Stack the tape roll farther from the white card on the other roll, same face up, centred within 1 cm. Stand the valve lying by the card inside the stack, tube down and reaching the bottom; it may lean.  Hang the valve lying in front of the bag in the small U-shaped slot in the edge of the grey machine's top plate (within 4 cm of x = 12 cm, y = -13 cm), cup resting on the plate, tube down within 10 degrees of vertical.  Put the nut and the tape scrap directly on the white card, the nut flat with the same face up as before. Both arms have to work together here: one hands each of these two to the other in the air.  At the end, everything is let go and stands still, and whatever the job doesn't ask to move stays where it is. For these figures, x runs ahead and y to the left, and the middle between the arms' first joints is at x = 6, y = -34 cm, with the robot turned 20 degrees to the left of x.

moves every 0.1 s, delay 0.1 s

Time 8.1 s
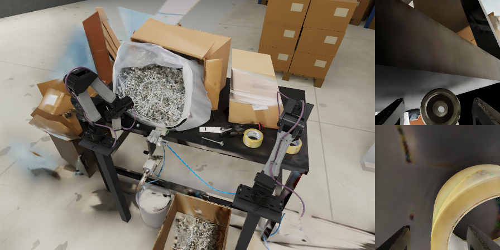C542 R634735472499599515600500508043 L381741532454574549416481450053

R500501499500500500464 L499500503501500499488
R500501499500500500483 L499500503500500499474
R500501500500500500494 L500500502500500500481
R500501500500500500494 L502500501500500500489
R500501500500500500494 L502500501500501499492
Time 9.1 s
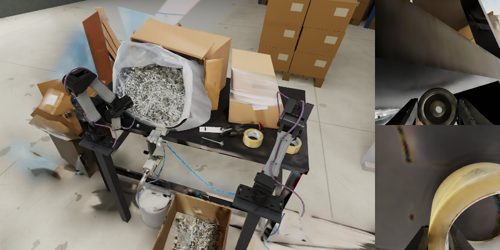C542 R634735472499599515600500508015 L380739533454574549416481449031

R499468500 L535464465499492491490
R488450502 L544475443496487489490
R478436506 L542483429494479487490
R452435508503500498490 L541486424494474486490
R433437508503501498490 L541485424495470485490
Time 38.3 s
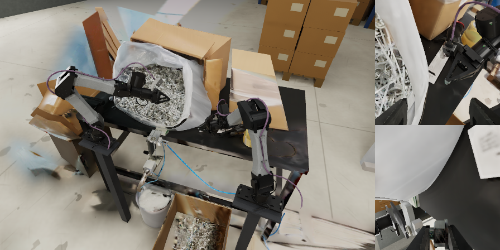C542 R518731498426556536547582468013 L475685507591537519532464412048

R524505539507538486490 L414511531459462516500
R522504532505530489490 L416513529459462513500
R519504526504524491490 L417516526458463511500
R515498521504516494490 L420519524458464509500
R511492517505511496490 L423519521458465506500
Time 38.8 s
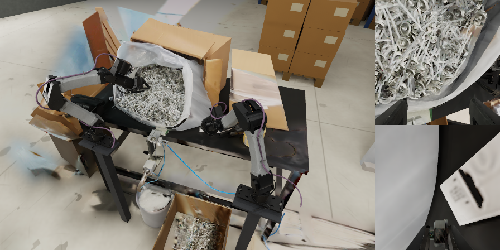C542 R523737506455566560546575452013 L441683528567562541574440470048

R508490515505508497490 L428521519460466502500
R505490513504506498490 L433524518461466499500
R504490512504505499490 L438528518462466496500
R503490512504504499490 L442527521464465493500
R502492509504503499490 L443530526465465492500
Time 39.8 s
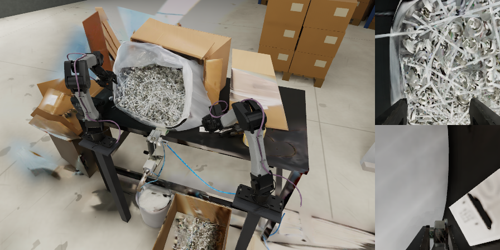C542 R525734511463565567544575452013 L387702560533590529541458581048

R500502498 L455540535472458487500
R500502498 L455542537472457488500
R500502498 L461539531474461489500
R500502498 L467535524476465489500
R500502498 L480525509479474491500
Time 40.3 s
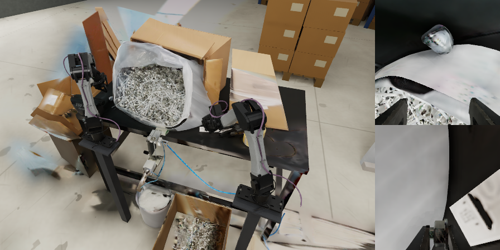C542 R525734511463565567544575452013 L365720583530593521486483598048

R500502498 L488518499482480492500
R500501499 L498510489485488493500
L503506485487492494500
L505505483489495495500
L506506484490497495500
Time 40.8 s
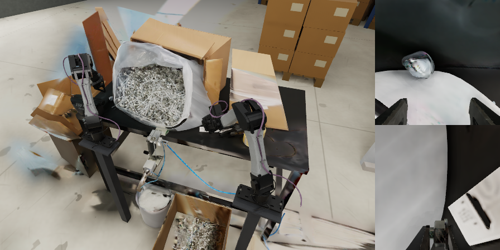C542 R525734511463565566544575451013 L359724589530593518467492594048

L506506484490498496500
L506506484490498496500
L505505485491498496500
L504503488493499497500
L503501492496499498500
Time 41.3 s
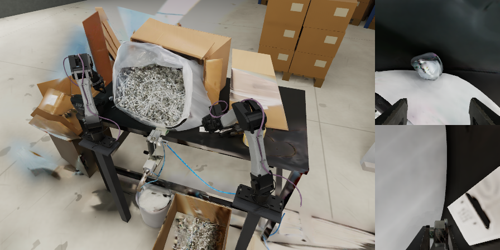C542 R525734511463565566544575451013 L359726586532594513465498594048

L502500496
L501500498
hold
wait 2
R498507501 L506513501500497500500
R497513503 L511527501500495500500
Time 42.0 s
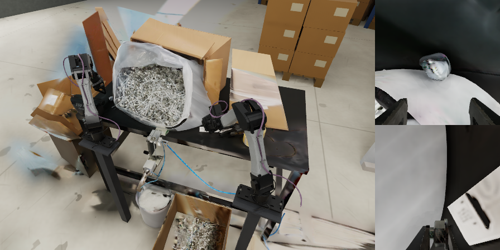C542 R525734511463565566544575451013 L360726585533594511464502593048

R496516503 L516538504500495500500
R496514504 L519539510502497501500
R495506505503500501490 L517533516504499501500
R495501506504500502490 L513529514504499501500
R496500505504500502490 L506519510503499501500
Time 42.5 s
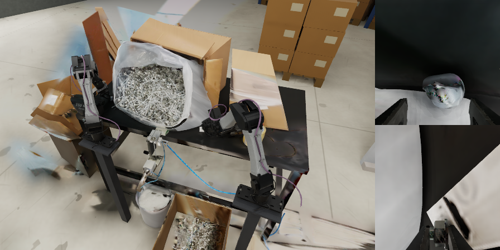C542 R525741510463567564545573449013 L366738584534594510460504592048

R496500504503500501490 L503511507
R497500503 L502506506
R498500502 L503505503
R498500502 L503505502
R498500502 L504505501
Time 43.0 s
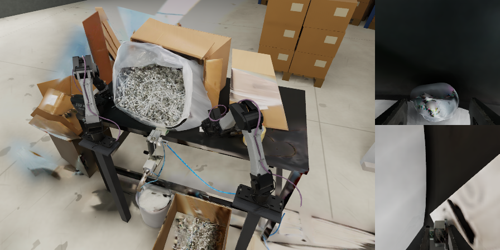C542 R525741511463566566545575451013 L366741586533594513459502591048

R498500501 L503505500
L502505499
L500503499
hold
hold
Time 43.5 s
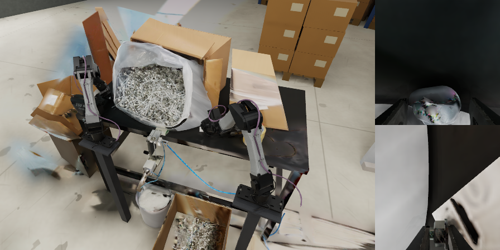C542 R524741511462565566545575452013 L367742587533594513459502591048

hold
R501500501500500500514 L500500500500500500464
R501500501500500500511 L500500500500500500464
R501500501500500500509 L500500500500500500480
R502501499 L500500500500500500487
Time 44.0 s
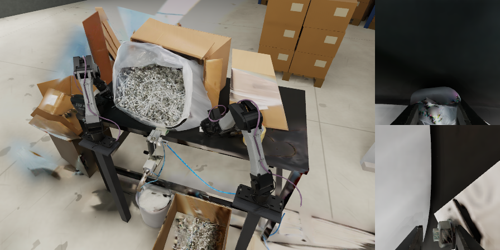C542 R524741511462564567544576452024 L367742587533594513459502591026

L500500500500500500487
R502501499 L500500500500500500487
R506499496 L492497496
R509498492 L483494492
R512492487 L481481489
R515486482 L480469487
R516469477499497498540 L485444486
R514450476502494498540 L487420490502502501490
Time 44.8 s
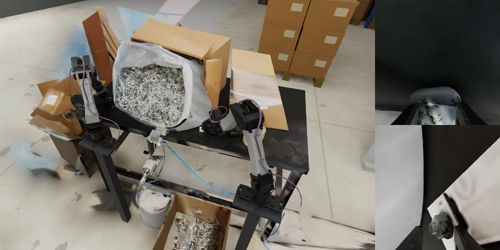C542 R526740508462565566545576452033 L362741583534594510458505591026

R499430473507481494538 L490400490505502502490
R484420471511469491517 L493394484504502501490
R472414470515460488509 L518416466509513501490
R465413468516455487500 L540440453514524501490
R464411466517453486500 L562464444520532501490
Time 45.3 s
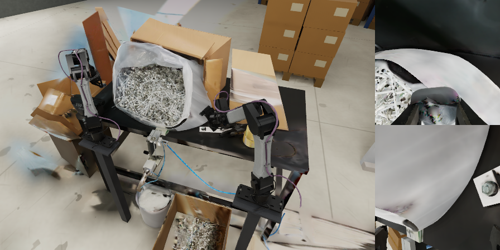C542 R524714502451561563560575474079 L360711579532593517462496592026

R463412461516451485500 L574473450526537502490
R468422458521452488500 L575477461532539502490
R475432455526453491500 L573476469536538501490
R484444454529454495500 L571476472537537498490
R487443457532454497500 L572476472537537496490
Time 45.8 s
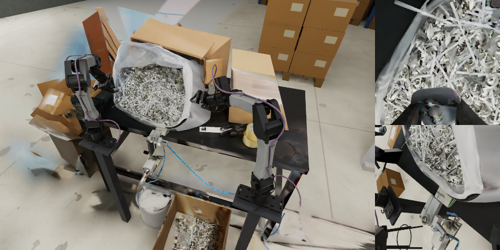C542 R512684495430555546570565529079 L390705554540589522506473596026

R496446461537457502500 L573475471537536493490
R506450464542459506500 L575475470536536492490
R523472466543463509500 L575474470536535490490
R532492468544465511500 L576472471536534489490
R543519473538471510500 L576471471536533486490
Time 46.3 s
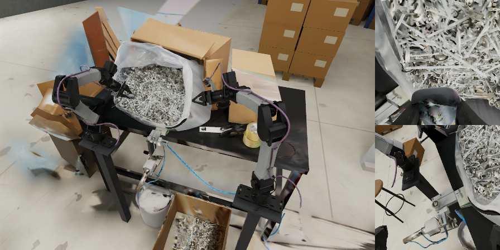C542 R514673486412539529545543579079 L419702535559576527545441567026

R549532479533476510500 L577469471535531483490
R546533482529481510500 L576467473534529480490
R541532485525483510500 L578464474534528478490
R527526486519485508500 L579461474534527475490
R518517486515488507500 L581460473534528474490
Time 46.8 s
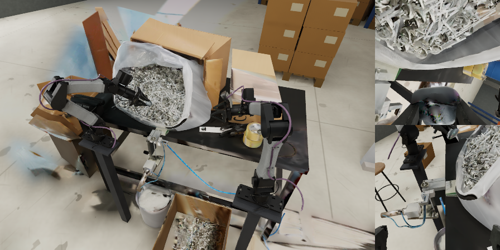C542 R535690483406525521526519595079 L448701516580558512556419520025

R508505484510490506500 L581458471533527470490
R502498484505492506500 L582454469532528466490
R500496486501494505500 L583450466530528463490
R500497488499496505500 L584444463529530460490
R500497490498497504500 L589439464521529458490
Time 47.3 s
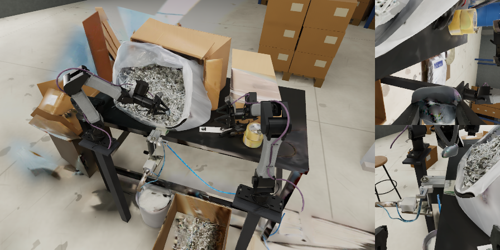C542 R538693482404521518519507598079 L477703500591541490539410481025

R500497490497497504500 L590437466513528458490
R500496492498497504500 L587447469494523463490
R500497493498498503500 L583457471479519469490
R500499495 L572464475471516475490
R500499497 L561466479469515479490
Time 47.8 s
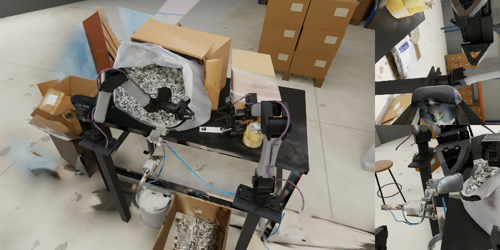C542 R538693480403518515516509598079 L513702488592513463506402482025

R500498500 L542462484476512482490
R500498501 L528459489482509483490
R500498501 L512460493490506486490
R500498501 L504464495495504487490
R500498501 L500470497499503489490
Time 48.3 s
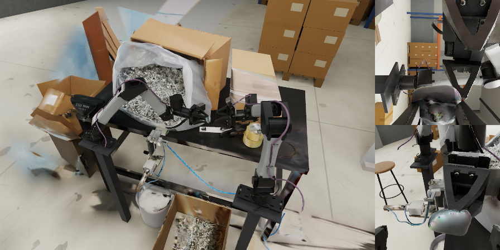C542 R538693479402517514516510598079 L529701483589493454498401510025

R500498501 L500473497501502489490
R500498501 L500475498502501490490
R500498501 L501476498502501490490
R500498501 L500479498502501491490
R500498501 L500484498502501493490
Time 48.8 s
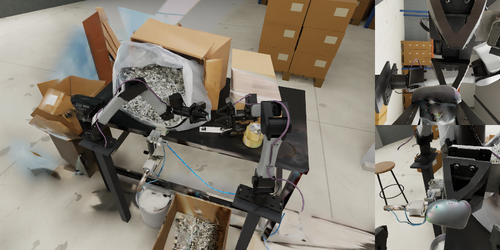C542 R538693479402517514516510598079 L529698483588489454494401512025

R500498501 L499492499501500496490
L500498499
hold
hold
L500502502
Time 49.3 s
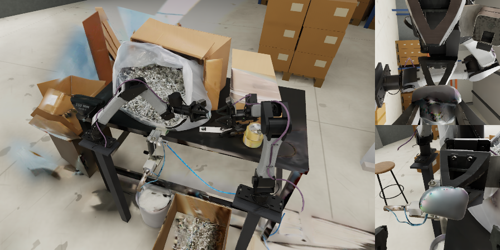C542 R538693479402517514516510598079 L529693482586484452487401511025

L500502502
L500502502
L500502501
L500502501
L500502501
L500503501
R494500503 L500503501
R488499505 L500502501
R483500506 L500502500
R480503504 L500502500
R480506503 L500502500
R482509502 L500502501
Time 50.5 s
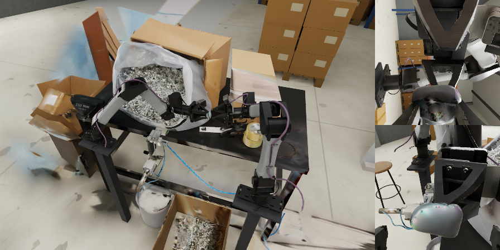C542 R534691482403517515516507598079 L529693482586484452487401511024

R483510502 L500502500
R483512502 L500502500
R488513501497501499500
R493514501497501499500
R497515500496501499460
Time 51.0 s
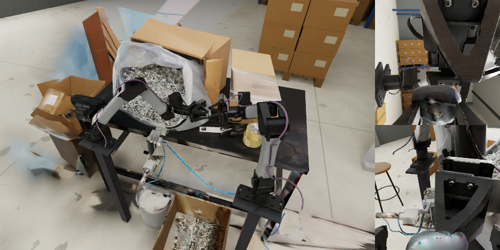C542 R528690483403517515516506598079 L529693482586484452488401511024

R498516499496500499460
R498516498496500499468
R498516498496500499489
R498515498496500500494
R498512499497499500500 L500498500
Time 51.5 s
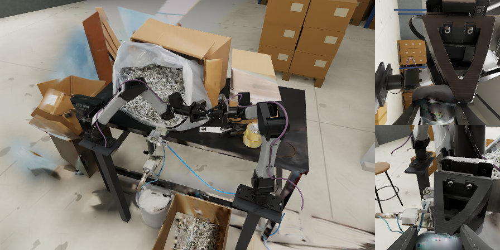C542 R528691483403517516517507598032 L529695482587485452489401511024

R498509499 L500495500
R498506499 L500492500
R498503499 L500489501500500497490
R498502499 L500489501500500497490
R498502499 L500489500500500497490
R498502499 L500489500500500497490
R498502499 L500489500500500497490
R498502499 L500489501500500497490
R499502499 L500489501501500497490
R499501499 L500489501501500497490
R499501499 L500489500501500497490
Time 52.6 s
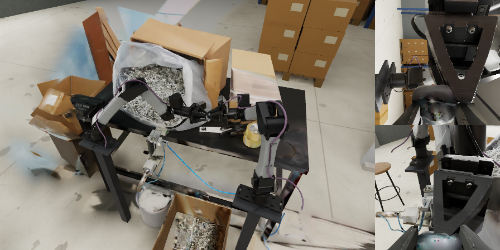C542 R528693483403517515517508598031 L529697482587487452492401511024

L500489500500500497490
L500489500500500497490
L500489501501500497490
L500489500501500497490
L500490500501500497490
L500490500500500497490
L500490500500500497490
L500490500500500497490
L500490500501499497490
L500491500501499497490
L500491501501499497490
L500491501
L500492501
L501492500
R499502499 L501493501
R499502499 L501493501
R499502499 L501493500
R499502499 L501493501
R499502499 L501493501
R499502499 L501493500
R499502499 L501493501
R499502499 L501493501
R499502499 L501493501
R499502499499501499535 L501493501
R500502499499501499535 L501493501
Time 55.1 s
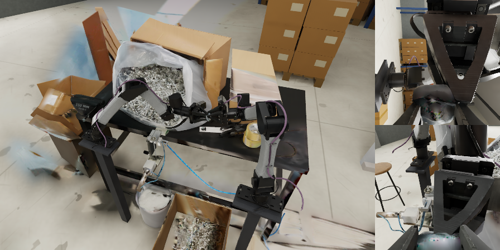C542 R528693483402517514516509598039 L529696482586486452490401511024

R502502501500502499520 L500499500
R506498503 L500524499499500508490
R505495503 L502547499497501514490
R505492504503501501500 L504557499497502518490
R504493503503501501500 L504556499497502517490
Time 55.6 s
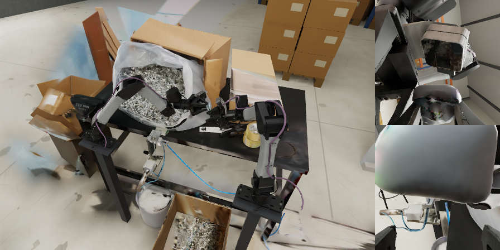C542 R526696482403519514516512598066 L528680483584473453474404508023

R503495502503500501500 L504551499497502516490
R502497502 L503538498498502512490
R502499501 L501520498499502507490
R503499501 L500503499
R503499501 L499497499
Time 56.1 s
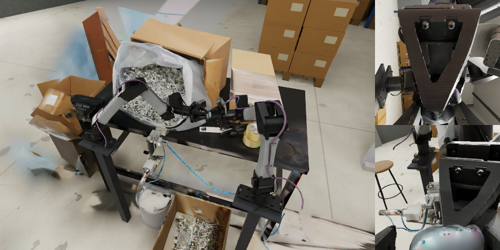C542 R526696482403519514516511598066 L529695483587485453489401511023

R502498501 L499495499
R502498501 L500495499
R502498501 L500495500
R503498501 L500495501
R502498501 L500495501
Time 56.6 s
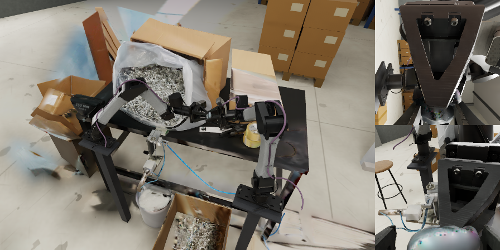C542 R526696482403519514516510598066 L529695482587486452490401511023

L500495500
L500495500
L500495500
L500495500
L500495500
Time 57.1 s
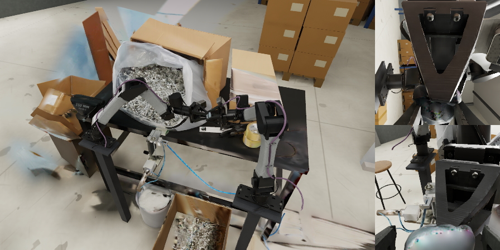C542 R527695482403518515516509598066 L529695482587486452490401511023

L500496500
R501504500 L500496500
R502507500 L500496500
R502506500 L500496501
R502504500 L500496501
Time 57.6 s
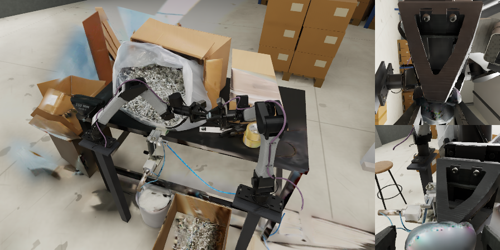C542 R527696482403518514516510598066 L529695482587485452489401511023

L500496500
L500497500
R500500501501500500463 L500497500
R500500501501500500463 L500497501
R500500501501500500480 L500497500
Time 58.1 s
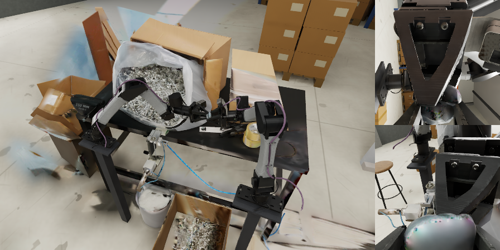C542 R528697482403518514516510598049 L529695482586485452489401511023

R499500498498500500492
R499500498498500500492 L500498498
R499500498498500500492 L500498499
hold
hold
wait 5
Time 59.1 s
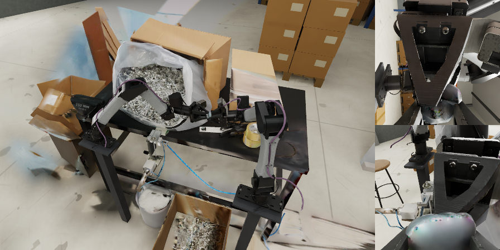C542 R528697483403518515517507598038 L529694483587485453490401512023

hold
L499499499
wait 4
L499499499501500499516
L499499499501500499516
L500498501500499500511
R500496503506499500490 L501499503497498501500
R500495503507499500490 L501499504496498502500
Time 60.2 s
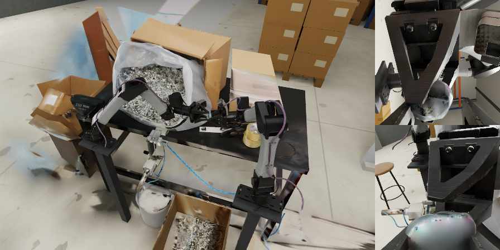C542 R528698482403519514517516597038 L529694482586485450487401508037

R499495503507499500490 L501499504496498502500
R499495503506500500490 L501499503496498502500
R500496503506500500490 L501500502497498501500
R500496503505500500490 L501501502
R500497502503500500490 L501502502
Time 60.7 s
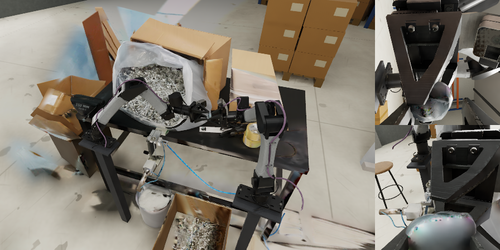C542 R528697482403518515517512598038 L529694482586485451488401510037

R500498502 L500502501
R500498502 L500502501
R500498502 L500503501
L500503500
L500504500
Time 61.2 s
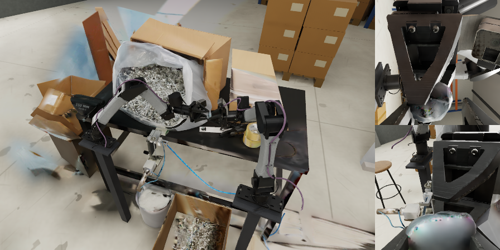C542 R528697482403518515517510598038 L529693482586484452487401511037

L500504499
L500504499
L500504499
L499504498
L499504499
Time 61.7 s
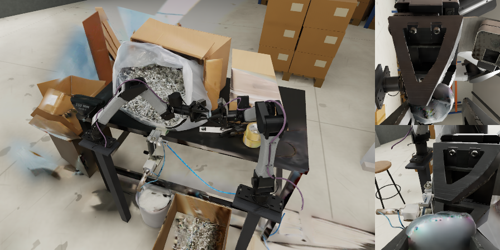C542 R528697483403518515517509598038 L529693483587483453487401511037

L499504499500501502516
L500503499500501501516
L500502499501502501509
L500502499
L500502499
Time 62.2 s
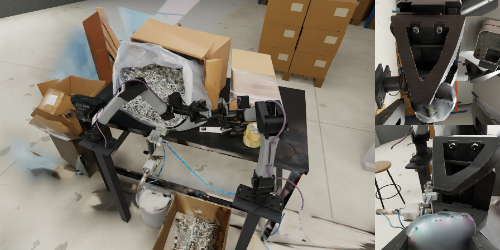C542 R528696483403518515517509598038 L529694483587484453488401511052

hold
L489503506
L477504512
R503503501495506497490 L464504504
R506504503491511493490 L458498497
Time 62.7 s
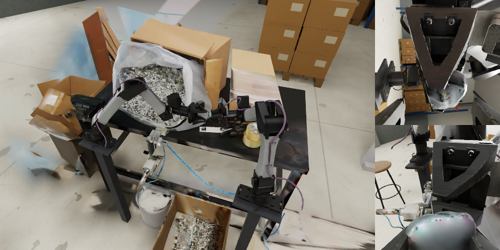C542 R528697483403518515517510598038 L525697483587487452492401511052

R511507507484521487490 L454488479501500495500
R516510508479528483490 L453480467501500494500
R518516509473533479490 L453478478501500493500
R520523510469537477490 L456479497501499493500
R521528511467539476490 L467484514501497494500
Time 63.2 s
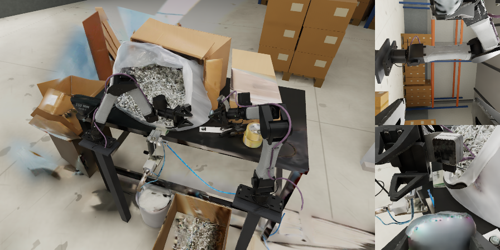C542 R532696485413537533543522588038 L506695475586488450493401511052

R523527513467541475490 L475490519500497496500
R525526512468542475490 L485494510500499497500
R526525511468543474490 L492496503
R528537515468543474490 L496498500
R530553518466544473490 L497498501
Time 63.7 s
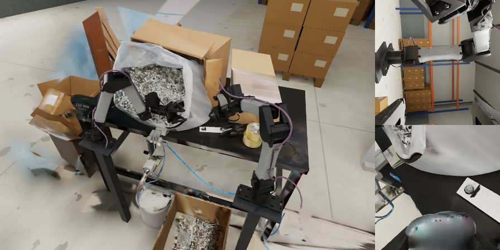C542 R535699489443568545578529555038 L498692480587486453490401510052

R524577524465543473490 L498498501
R516590526465542473490 L498498501
R508589526470539474490 L498499501
R505582522473536476490 L499500502
R510564511482526482490
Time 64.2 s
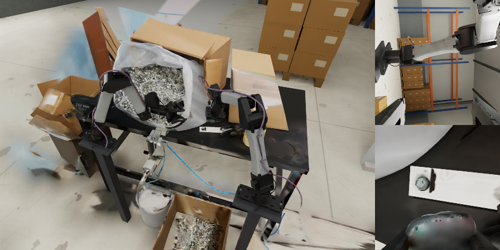C542 R535725504488596527599513500038 L498691479587485452489401510052

R515549503489517487490
R518535493493510491490
R514527496496506493490 L500502499
R512522498497504495490 L500502499
R510520498498503495490 L500502500
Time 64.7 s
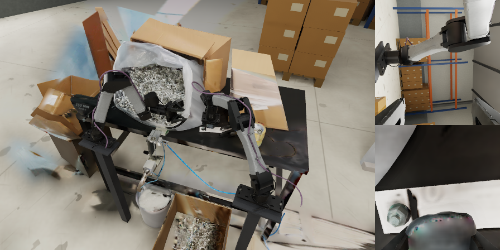C542 R535738507500598518598503483038 L498691480587484452488401511052

R510519498498502495490 L500502499
R509518498498502495490 L500502500
R510518497497502495490 L500502500
R510518497497502495490
R508516496497501496490
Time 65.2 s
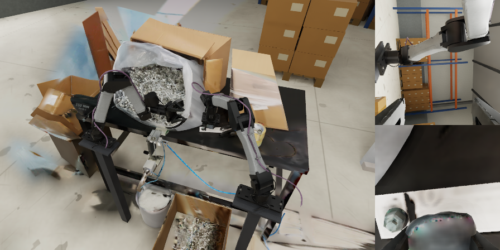C542 R535739508501598518598502482038 L498691480587484452488401511052

R506510497498500497490
R503504498
R502501499
R501501499
R501501498
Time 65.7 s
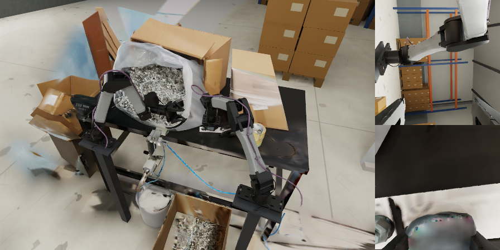C542 R537743507505599516598498481038 L497691480587484452488401511052

hold
hold
hold
hold
hold
R500499501500500501519
